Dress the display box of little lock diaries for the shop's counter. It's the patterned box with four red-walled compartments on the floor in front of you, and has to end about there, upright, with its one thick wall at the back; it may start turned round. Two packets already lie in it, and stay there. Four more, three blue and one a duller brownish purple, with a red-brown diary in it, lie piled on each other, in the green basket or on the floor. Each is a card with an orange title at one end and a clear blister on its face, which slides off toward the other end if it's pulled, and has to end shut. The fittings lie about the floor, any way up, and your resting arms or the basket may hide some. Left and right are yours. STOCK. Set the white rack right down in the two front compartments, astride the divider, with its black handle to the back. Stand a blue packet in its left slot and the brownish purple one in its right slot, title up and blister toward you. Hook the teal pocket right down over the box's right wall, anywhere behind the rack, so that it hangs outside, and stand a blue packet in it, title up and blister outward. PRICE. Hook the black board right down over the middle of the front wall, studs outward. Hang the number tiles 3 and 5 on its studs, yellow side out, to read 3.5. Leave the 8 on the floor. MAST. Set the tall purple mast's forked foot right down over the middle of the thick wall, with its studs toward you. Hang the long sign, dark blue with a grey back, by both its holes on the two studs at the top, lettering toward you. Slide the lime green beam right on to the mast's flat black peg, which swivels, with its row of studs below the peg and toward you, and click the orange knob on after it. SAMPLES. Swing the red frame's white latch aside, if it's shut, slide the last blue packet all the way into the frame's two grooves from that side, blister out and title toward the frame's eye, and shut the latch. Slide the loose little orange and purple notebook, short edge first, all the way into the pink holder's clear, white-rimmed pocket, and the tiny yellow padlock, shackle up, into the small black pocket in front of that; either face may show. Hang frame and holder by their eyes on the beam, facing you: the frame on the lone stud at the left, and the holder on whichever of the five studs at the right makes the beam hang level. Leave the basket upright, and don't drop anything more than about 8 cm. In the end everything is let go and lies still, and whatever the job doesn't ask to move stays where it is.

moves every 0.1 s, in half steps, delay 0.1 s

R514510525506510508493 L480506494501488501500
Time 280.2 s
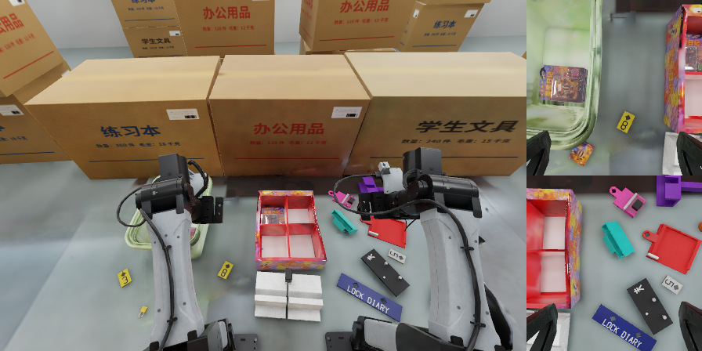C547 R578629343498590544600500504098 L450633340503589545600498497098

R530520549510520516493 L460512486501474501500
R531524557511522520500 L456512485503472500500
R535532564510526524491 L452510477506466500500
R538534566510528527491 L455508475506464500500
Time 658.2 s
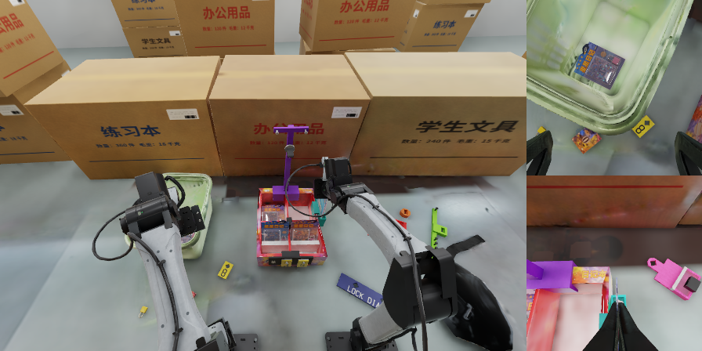C547 R552656387499572569600499503001 L434640330486589543594498535095

R496510499508498500499
R497502497508498500499
R496494499511498500499
R496490496511498500499
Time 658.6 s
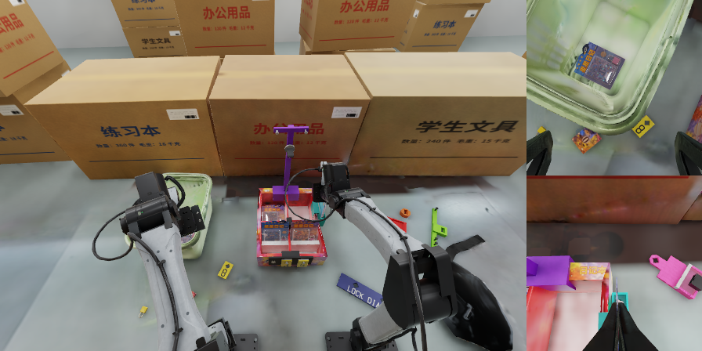C547 R552660386499572570600499503001 L434640330486589543594498535095

R496488496511498500499
R497484494511498500499
R497484494513498501499
R499486493511498500499
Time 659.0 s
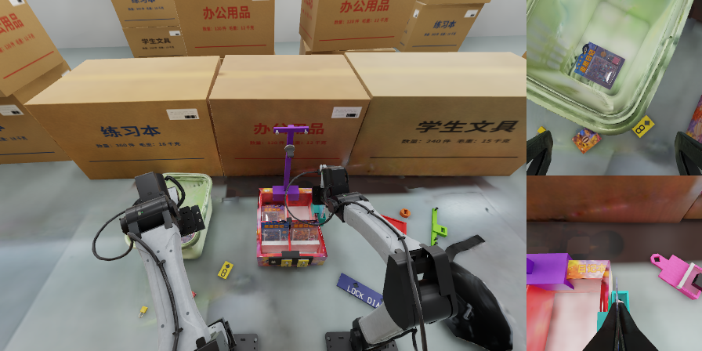C547 R552663386499570571600499503001 L434640330486589543594498535095

R497488494511498500499
R496488496511498500499
R497486497511498500499
R499486496508498500499
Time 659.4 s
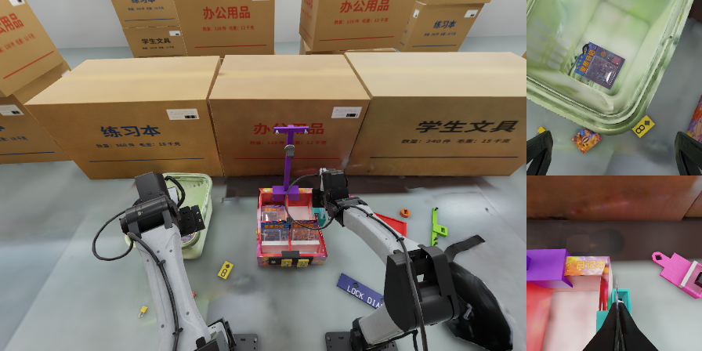C547 R552665385499569572600499503001 L434640330486589543594498535095

R499490493506498500499
R499496490
R499502487
R499502487
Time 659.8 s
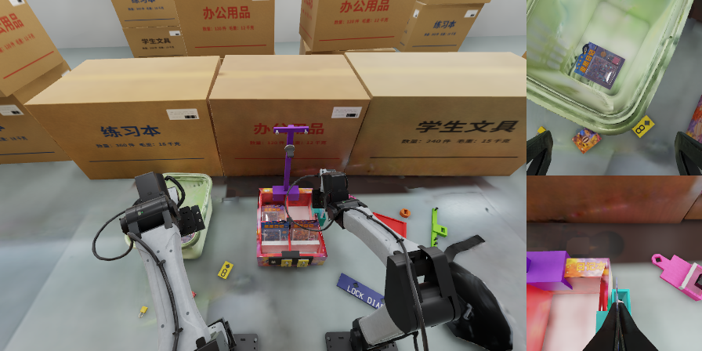C547 R552665385498567574600500502001 L434640330486589543594498535095

R499502490
R499504490
R499504490
R499504490
R499504490
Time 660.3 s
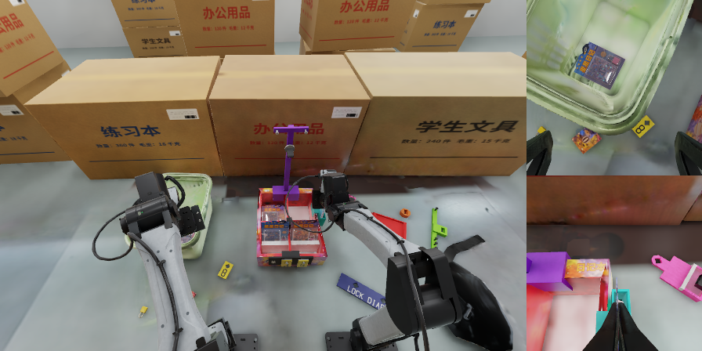C547 R552665385498566575600500502001 L434640330486589543594498535095

R499504490
R499504490
R499504490
R499504493
